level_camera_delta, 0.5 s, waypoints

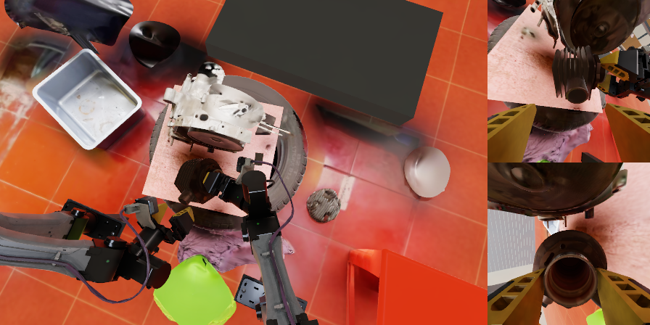R -79 722 97, -68 53 50, 56 82 -11, 62. L -191 711 12, 45 53 72, 83 -54 -13, 93. Camera 834, 0 98 20, 100 0 0

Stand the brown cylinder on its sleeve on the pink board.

R500506497498499504459 L499499511507498502500
